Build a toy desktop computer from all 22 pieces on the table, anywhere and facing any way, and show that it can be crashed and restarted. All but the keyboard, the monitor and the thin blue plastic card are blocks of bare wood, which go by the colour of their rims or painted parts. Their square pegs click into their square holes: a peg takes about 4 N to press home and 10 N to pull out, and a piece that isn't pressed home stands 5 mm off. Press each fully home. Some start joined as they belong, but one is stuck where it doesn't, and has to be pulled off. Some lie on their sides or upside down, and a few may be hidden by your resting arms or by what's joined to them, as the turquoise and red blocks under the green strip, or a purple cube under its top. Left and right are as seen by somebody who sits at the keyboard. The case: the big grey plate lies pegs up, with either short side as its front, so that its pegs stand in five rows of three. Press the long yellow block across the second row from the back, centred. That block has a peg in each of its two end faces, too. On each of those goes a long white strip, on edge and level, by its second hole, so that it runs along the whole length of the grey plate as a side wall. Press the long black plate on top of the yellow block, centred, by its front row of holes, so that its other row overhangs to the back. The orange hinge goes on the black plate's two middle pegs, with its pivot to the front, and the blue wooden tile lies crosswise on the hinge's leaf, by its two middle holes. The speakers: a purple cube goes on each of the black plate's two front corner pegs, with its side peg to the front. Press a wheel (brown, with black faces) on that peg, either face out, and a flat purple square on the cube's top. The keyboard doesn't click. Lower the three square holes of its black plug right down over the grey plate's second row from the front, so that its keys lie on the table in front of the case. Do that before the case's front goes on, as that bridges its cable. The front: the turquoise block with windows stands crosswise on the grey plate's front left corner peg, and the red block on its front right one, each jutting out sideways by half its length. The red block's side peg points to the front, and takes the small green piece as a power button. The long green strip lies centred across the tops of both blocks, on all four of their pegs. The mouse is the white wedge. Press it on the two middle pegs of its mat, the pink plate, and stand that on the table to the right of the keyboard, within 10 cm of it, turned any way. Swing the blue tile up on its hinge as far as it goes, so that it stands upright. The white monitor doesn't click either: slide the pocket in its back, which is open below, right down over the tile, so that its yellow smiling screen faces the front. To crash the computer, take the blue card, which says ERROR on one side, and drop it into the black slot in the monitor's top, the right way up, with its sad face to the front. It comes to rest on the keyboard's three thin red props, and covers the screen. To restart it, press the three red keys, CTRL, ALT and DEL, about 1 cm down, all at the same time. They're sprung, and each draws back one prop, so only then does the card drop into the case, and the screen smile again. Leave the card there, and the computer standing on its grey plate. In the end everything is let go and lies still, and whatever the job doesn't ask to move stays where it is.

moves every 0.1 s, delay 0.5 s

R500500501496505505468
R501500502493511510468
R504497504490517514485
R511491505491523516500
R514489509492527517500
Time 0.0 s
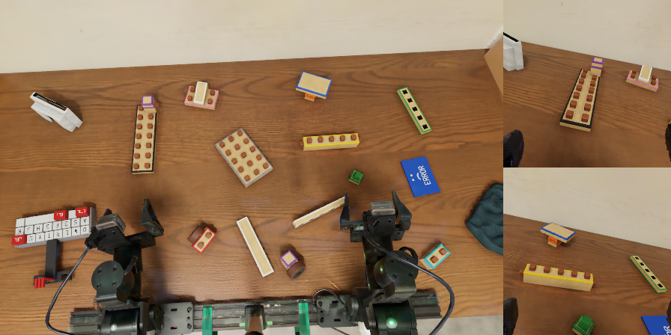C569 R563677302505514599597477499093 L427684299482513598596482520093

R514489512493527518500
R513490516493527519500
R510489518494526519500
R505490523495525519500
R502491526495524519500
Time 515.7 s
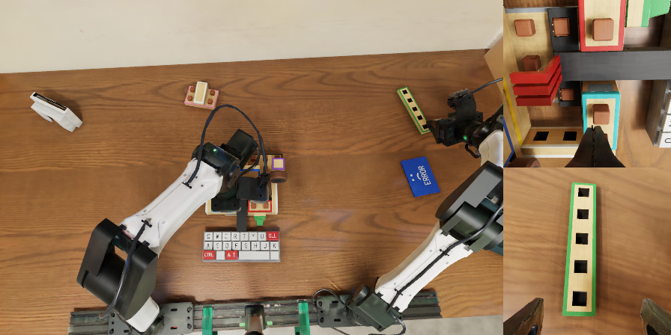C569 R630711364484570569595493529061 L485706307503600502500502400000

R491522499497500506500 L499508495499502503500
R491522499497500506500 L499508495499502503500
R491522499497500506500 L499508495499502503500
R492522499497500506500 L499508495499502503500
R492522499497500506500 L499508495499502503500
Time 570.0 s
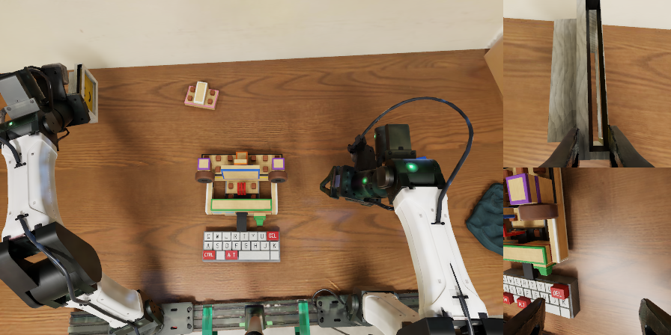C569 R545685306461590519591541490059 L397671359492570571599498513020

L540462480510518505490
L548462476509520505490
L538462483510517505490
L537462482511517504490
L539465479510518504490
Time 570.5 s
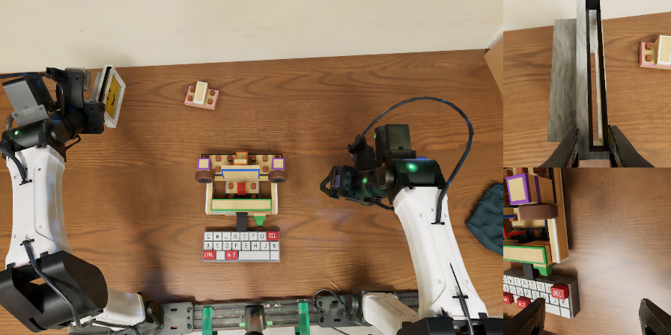C569 R545685306461590519591541490059 L412666352507570571600498492020

L547466474509520504490
L537465481511517504490
L536465481511517503490
L538469478510518503490
L544470474510520503490
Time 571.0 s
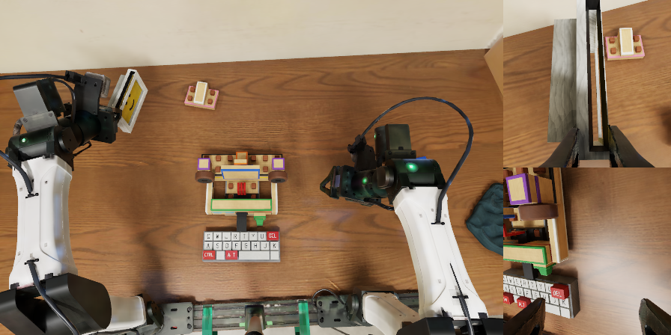C569 R545685306461590519591541490059 L424663347519570569597498475020

L547468472511522503490
L547468471511523503490
L542470474511522502490
L542472474511523502490
L543473473511524501490
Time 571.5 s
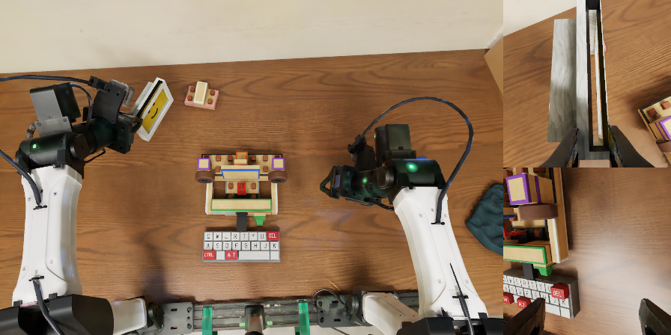C569 R545685306461590519591541490059 L438661340532570564590498457020

L538473476511521501490
L538472475512523500490
L540472473512526500490
L543477474511529500490
L542480478511531499490
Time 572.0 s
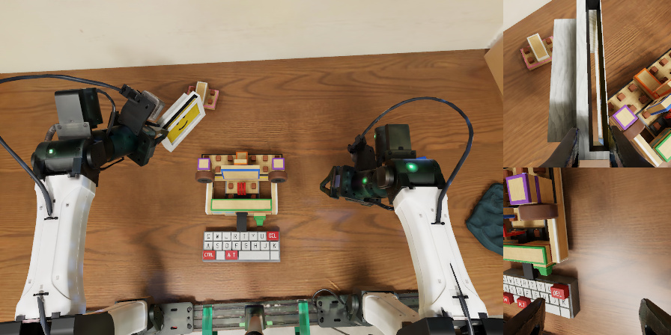C569 R545685306461590519591541490059 L454659332546570554578498437020

L537485485510531498490
L534490489509531498490
L529488490510531498490
L525484491512531497490
L520482494514531496490
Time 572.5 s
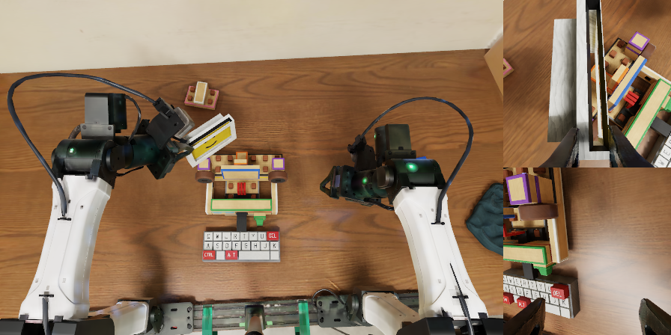C569 R545685306461590519591541490059 L468660323559572538558496418020

L517483496514532496490
L514487499515526495490
L512489502516519495490
L510488500514513495490
L510488499512510495490
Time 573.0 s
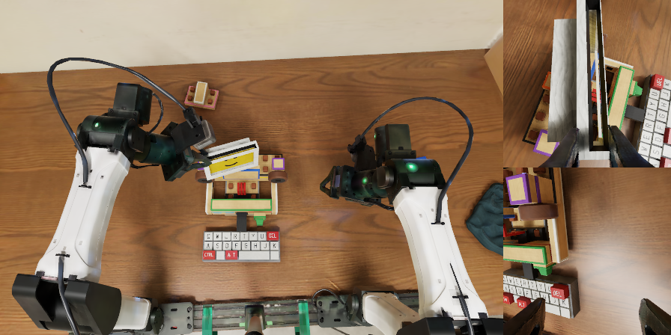C569 R545685306461590519591541490059 L477666318567574512528489405020

L510490499510508495490
L509493498508507496490
L509496497506507496490
L509496497506507496490
L509493497506506496490
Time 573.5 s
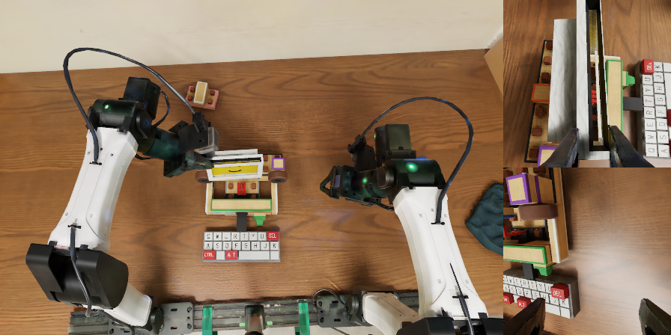C569 R545685306461590519591541490059 L478669318568573500507493400020

L508492497506505497490
L508492497505505497490
L508492497505504497490
L508492497505504497490
L507492497505504497490
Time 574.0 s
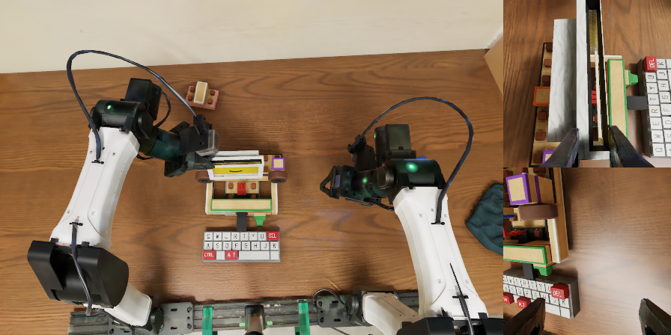C569 R545685306461590519591541490059 L478670318569572499503496400020

L507491497505504497490
L507491497505504498490
L507491497505504498490
L507491497505504497490
L507491497505504497490
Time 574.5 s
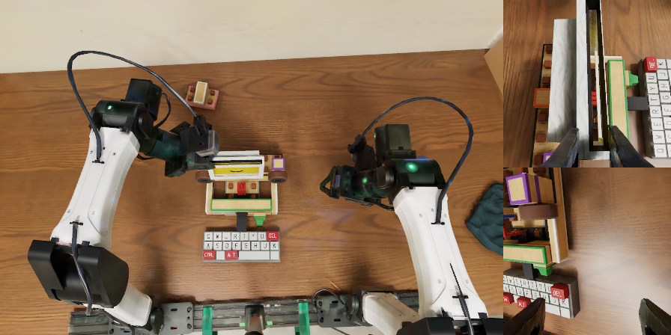C569 R545685306461590519591541490059 L479670318569572499503496400020

L507491497505504498490
L507491497505504498490
L507491497505504498490
L507491497505504497490
L507491497505504497490
L506492497505504498490
L506491498505503498490
L506491498504503498490
L505491498504503498490
L506491498504503498490
L506491498504503498490
L505491498504503498490
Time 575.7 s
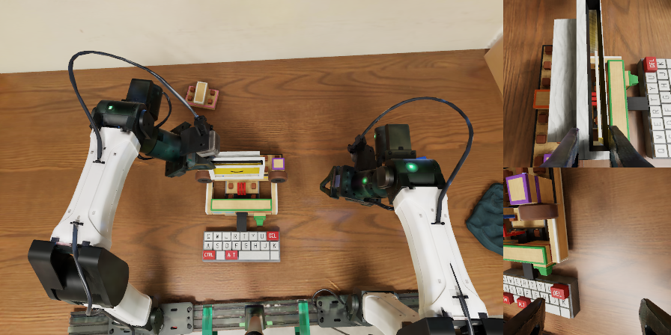C569 R545685306461590519591541490059 L479670318569572499502497400020

L505491498504503498490
L505491498504503498490
L508491498505503497490
L510490498506504497490
L509491498505504497490
L506491498504503497490
L504491499504502497490
L504491499504502497490
L504491499504502497490
L504491499504502497490
L504491499503501497490
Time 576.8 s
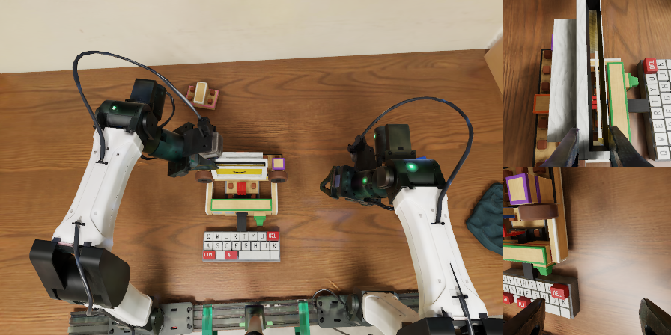C569 R545685306461590519591541490059 L480670318570572498499499400020

L504491499503501497490
L504491499503501497490
L504491499503501497490
L504491499503501497490
L504491499503501497490
L504491499503501497490
L503492498503501498490
L502493498503501499490
L501494498
L501494498
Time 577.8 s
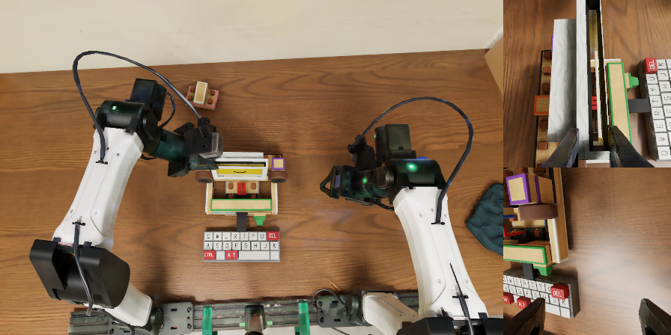C569 R545685306461590519591541490059 L481670318570571498499499400020

L501494498
L500494498
L500494498
L500494498
L500494498
L500494498
L500494498
L500494498
L500495498
L500497499
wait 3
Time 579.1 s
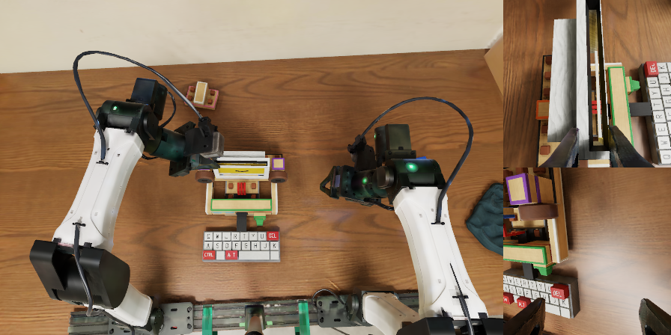C569 R545685306461590519591541490059 L482669318571570499498501400020

L498502501499499501490
L497504501498497503490
L497504501498497503490
L497504501498498503490
L497503501498498502490
L497503501499498502490
L497503501498498502490
L497503500498498502490
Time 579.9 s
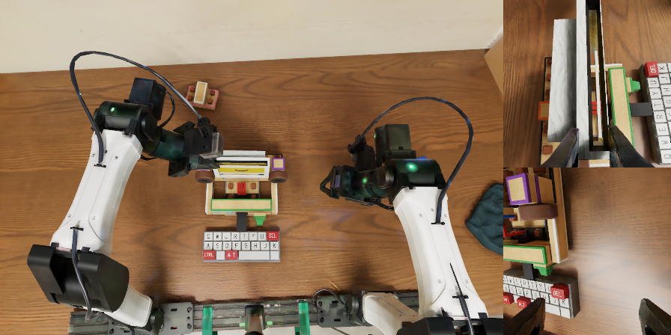C569 R545685306461590519591541490059 L482668318571570500498502400020

L497503501499498502490
L497503500498498502490
L497503500498498502490
L498503501499498502490
L497503501499498502490
L497503500498498502490
L497502500498498502490
L497502500498498502490
L497502500498498502490
L497502500498498502490
L497502500498498502490
L498502500
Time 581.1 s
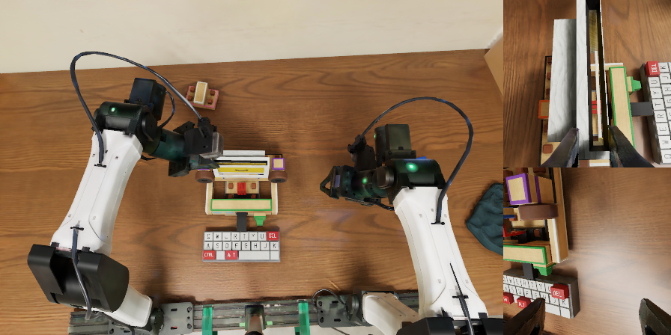C569 R545685306461590519591541490059 L481669318571571500498502400020

L498502500
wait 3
L499501499
L500502499500501501490
L500504499499501501490
L500507500498501501490
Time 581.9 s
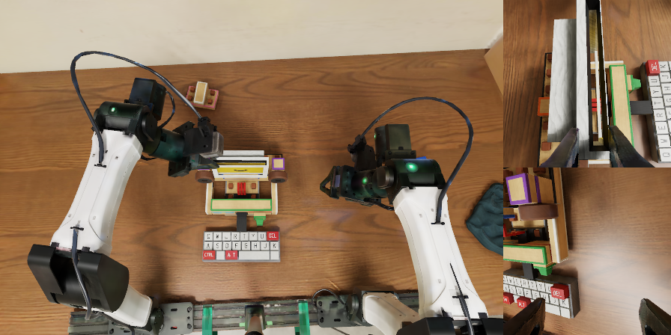C569 R545685306461590519591541490059 L481669318570572500500501400020

L501509501
L501512502496501501490
L501514502495501501490
L502517504495501501490
L502518505494501501490
L502519504494501501490
L501513503497501501490
L501507500500501500490
L501503498502501500490
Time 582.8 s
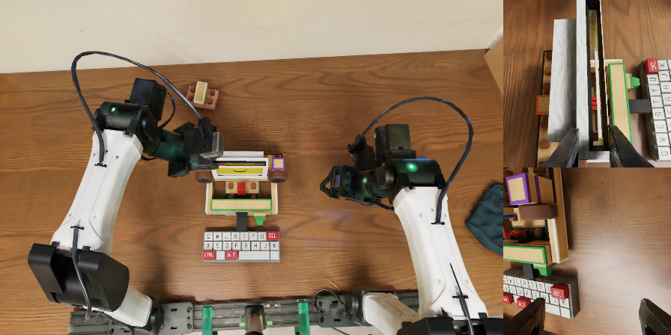C569 R545685306461590519591541490059 L481670318569572500500500400020

L501502497
L500503497502501499490
L501506497
L501507498
L501508498
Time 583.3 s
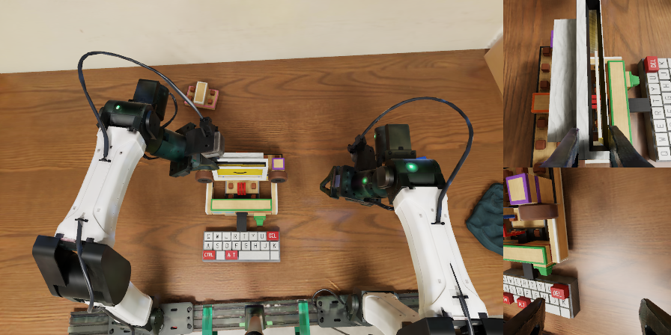C569 R545685306461590519591541490059 L481673318569572498500497400020

L501509498501501499490
L501508498
L501507497
L501507498
L501507498
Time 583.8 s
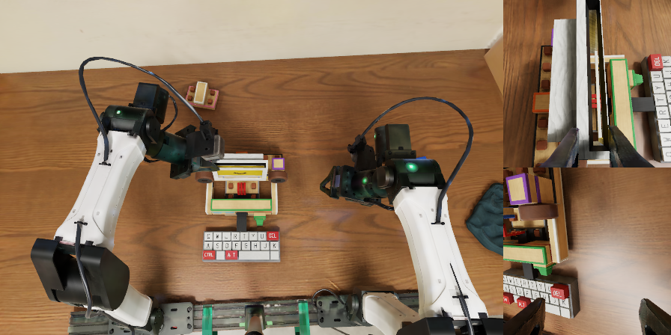C569 R545685306461590519591541490059 L481674318569572499500500400020

L501508498
L501508498
L501507498501500499490
L501508498
L501508498
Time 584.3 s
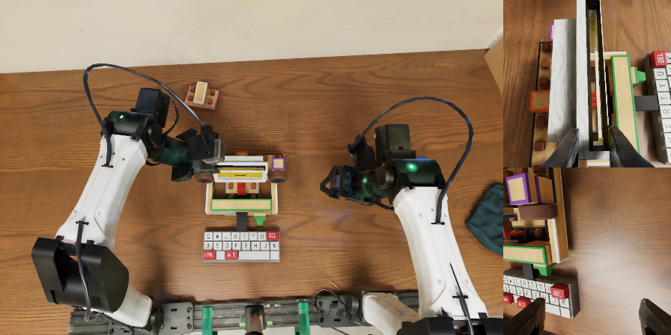C569 R545685306461590519591541490059 L481677318569572500500501400020

L501506498
L501507498
L501508498501501499490
L501507498
L501507497
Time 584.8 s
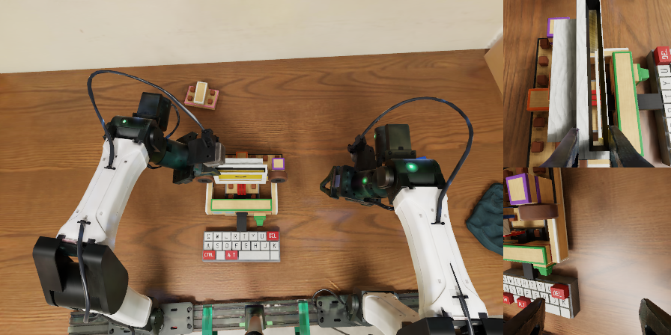C569 R545685306461590519591541490059 L481681318569572501500502400020

L501508497
L501508497
L500508497
L499509497498500501490
L498511497498500502490
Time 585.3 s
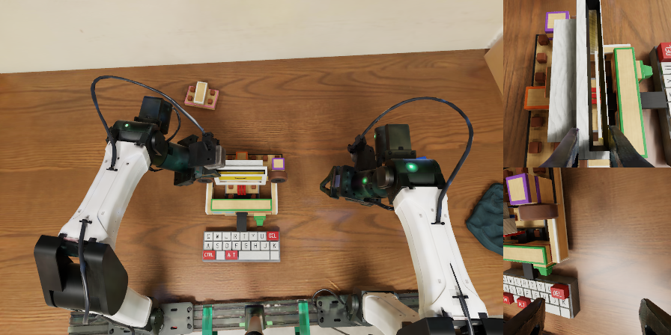C569 R545685306461590519591541490059 L481683318569572502500503400020

L496513497497500503490
L495516497497499504490
L494518497496499506490
L492521496495499507490
L491523496495499508490
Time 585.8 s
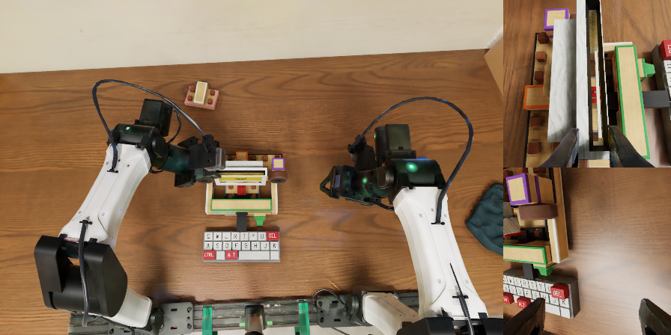C569 R545685306461590519591541490059 L481685318569572503500504400020

L491523497495499508490
L491523497495499508490
L491523497495499508490
L491522498496499508490
L491522498496499508490
L500500500500500500490
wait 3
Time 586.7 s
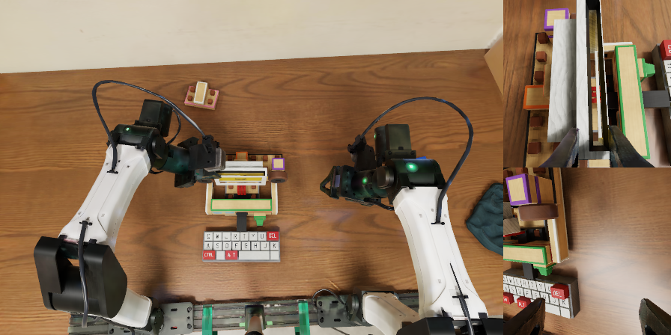C569 R545685306461590519591541490059 L481685318569572503500504400020

L499509500497500500490
L498515501495500499490
L498515501495500499490
L498518500494500500490
L497519499494500502490
L496520498494499503490
L495518498495499504490
L493521497494499505490
L491523497494499506490
L490526497494499507490
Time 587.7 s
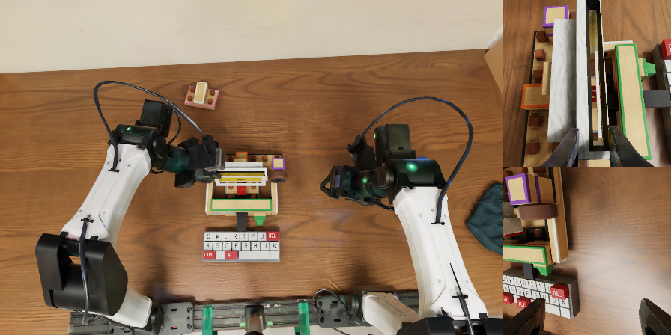C569 R545685306461590519591541490059 L480686318570572502500503400020

L489528496493499509490
L489527496493499508490
L489527496493498508490
L489527496493498508490
L490527496493499508490
L490527496493499508490
L489527496493499508490
L489527496493499508490
L490527496493499508490
L495512498497499504490
L500497501501500499490
L500497501501500499514
L499499501501500500508
L499499501501500500506
L499498501
L499498501
L499498501
L499498501
L499481502502500500500
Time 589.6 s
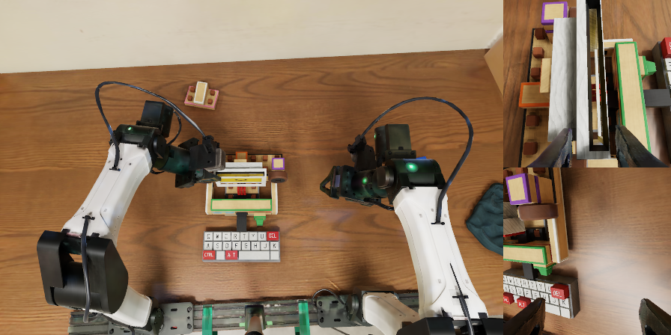C569 R545685306461590519591541490059 L480687318569572502500502400029

L499464502504500500500
L500456509507492499500
L501456513508485497500
L498463519505478497500
L496471524500475498500
L492481532497474498533
L490484540497473498533
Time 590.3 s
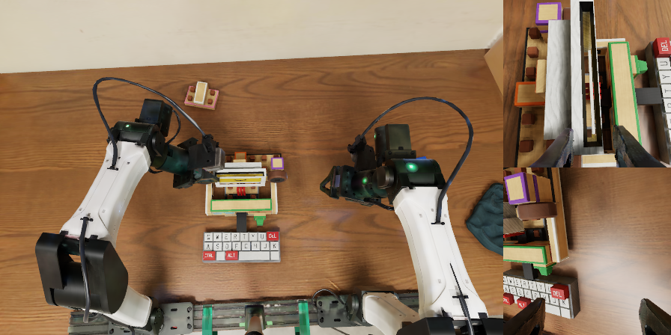C569 R545685306461590519591541490059 L480684317568573500501500400028

L492485533499480498515
L490492537498481498500
L488500544497481499500
L487503548497481499500
L485508549497481500500
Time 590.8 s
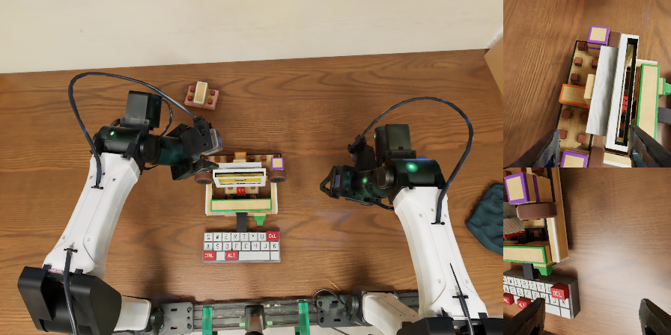C569 R545685306461590519591541490059 L479672324567571522525506403053

L485509550497482500500
L484510552498482499500
L487507540499486499500
L487507539499486500500
L487506544501485500500
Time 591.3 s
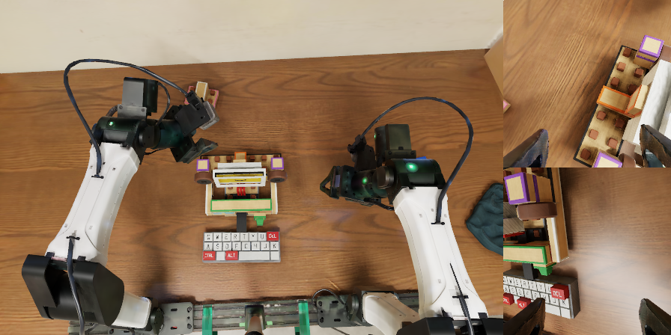C569 R545685306461590519591541490059 L476671337561571535546504411060

L485508552502483499500
L483515551500482499500
L482518550499481500500
L483518549500482500500
L483520548500481500500
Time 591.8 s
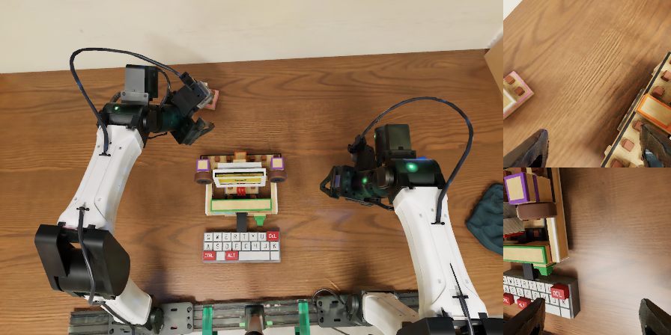C569 R545685306461590519591541490059 L472676352555572543561501420060

L482523547501480499500
L482525545500480499500
L482530541500478499500
L483532540500477500500
L485528533500480500500
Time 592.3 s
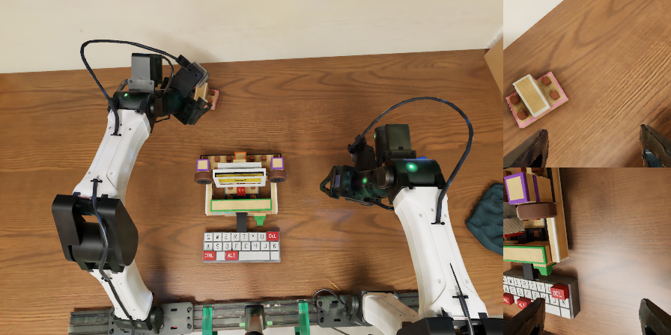C569 R545685306461590519591541490059 L468682368546572553575501433060

L488529528500480500500
L491525525501480500500
L493523521501481500500
L497521514499486500500
L499521511499490500500
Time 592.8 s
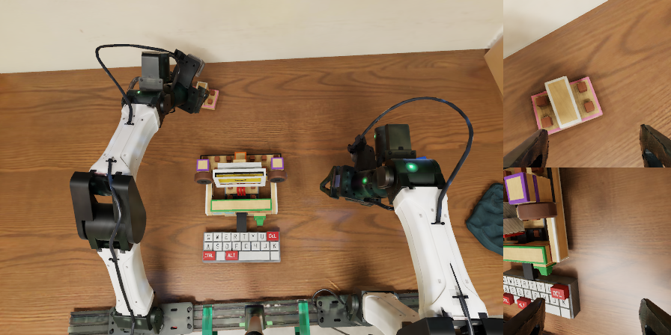C569 R545685306461590519591541490059 L463694382533571562588501453060

L499519511500492500500
L500518511501494501500
L501519509500495501500
L502520508499496501500
L502520508499496501500
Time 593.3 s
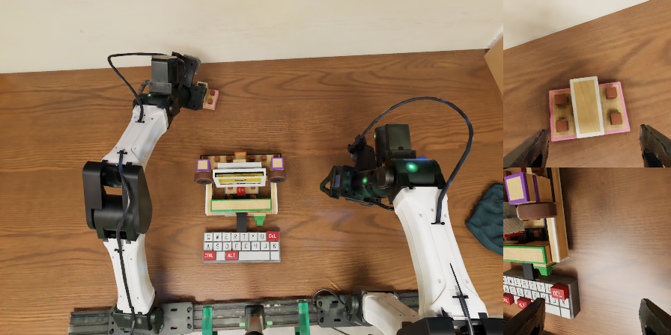C569 R545685306461590519591541490059 L459701388520571568596501471060

L502518509500496501500
L503514510501497501500
L503510509
L502507508
L502505508
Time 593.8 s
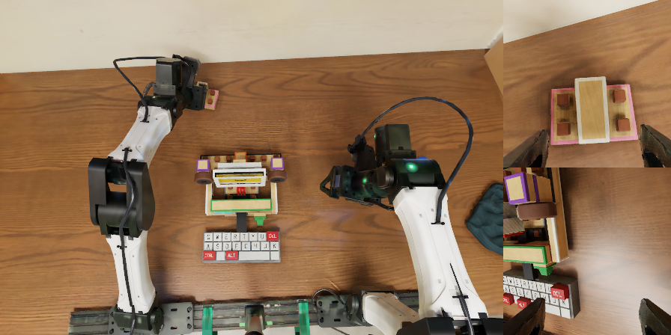C569 R545685306461590519591541490059 L459705390516571568597500477060

L502504508
L502504508
L502505508
L502504508
L502505508
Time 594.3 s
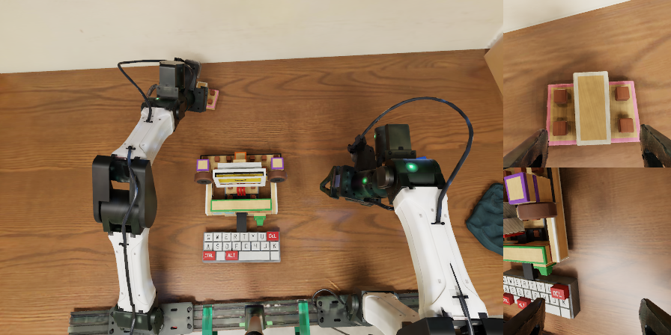C569 R545685306461590519591541490059 L459708390515572568598500478060

L502505508
L502504508
L502505508
L502505508
L502505508
L502505508
L502504508
L502503506
L502500505
L502497505
L501498505
L501499504
L501498504
L501498504
L501499504
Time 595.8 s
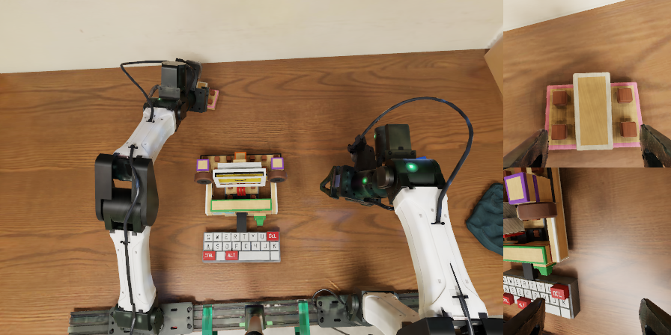C569 R545685306461590519591541490059 L459710391514572568598501479060

L501499504
L501499504
L502506507
L502512509
L502517508
L502513505
L502509505
L502504507
L502505507
L501507506
L501508505
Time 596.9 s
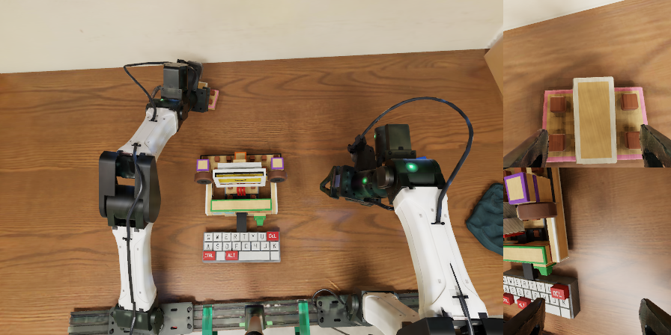C569 R545685306461590519591541490059 L459714393514572568598501479060

L501508505501499500500
L501505505
L501504503
L501503502
L501503501
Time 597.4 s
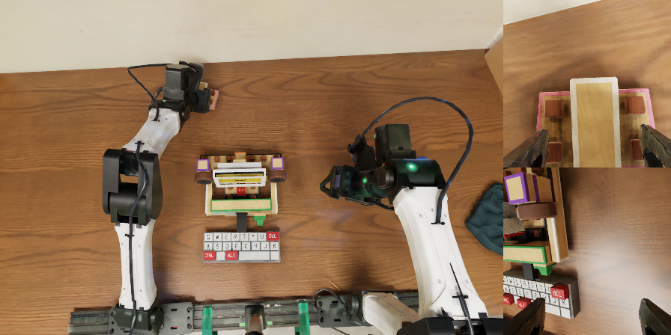C569 R545685306461590519591541490059 L459717395514571569598501479060

L501503501
L501503501
L501503501
L501503501
L501503501
L500502500
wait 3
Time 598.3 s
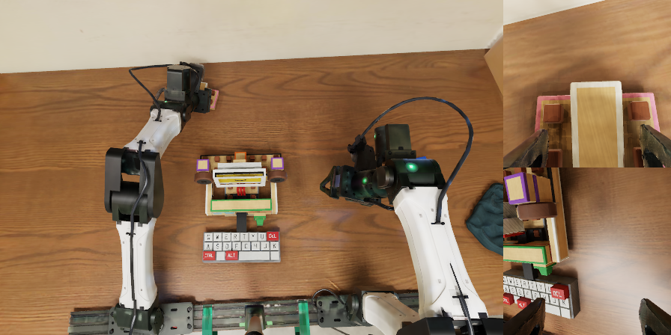C569 R545685306461590519591541490059 L459718396513570570598501480060

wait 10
L500501500500500500460
L500501500500500500460
L501502499499500500461
L500502499499500500470
L500502499500500500470
L500502499500501500470
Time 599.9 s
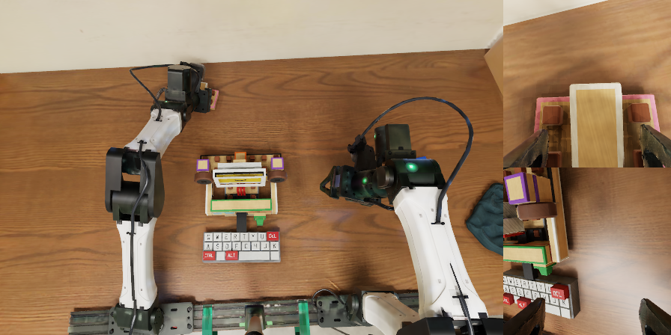C569 R545685306461590519591541490059 L459718396513570570598502480050

L500502499
L500502499
hold
L500502499
L500502499
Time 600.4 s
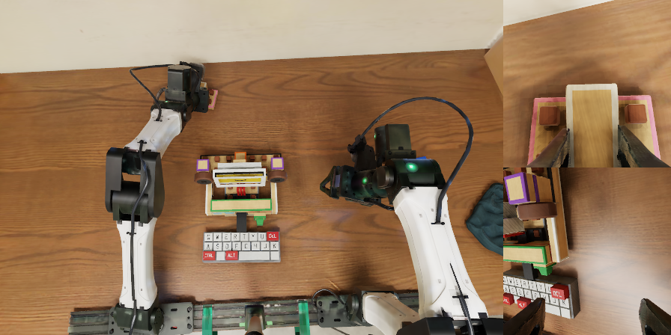C569 R545685306461590519591541490059 L459718396513570570598501481031

L500502499
L500502499
L500502499
L500502499
L500502499
L500502499
L500502499
L500502499
L500502499
L500502499
L500502499
L500502499
L500502499
L500502499
L500502499
L500502499
L500502499
L500502499
L500502499
L500502499
R500499500 L500487501501500500490
R501499500 L500472503503500500490
R501499499499501500500 L500467503504500499490
R501498499 L501452506506500499490
R501498499498501499500 L501437508508500499490
R501498500 L501433509510500499490
R503496501 L511423513512504499490
R503496502 L510423514512504498490
R503497503 L510425516514503498490
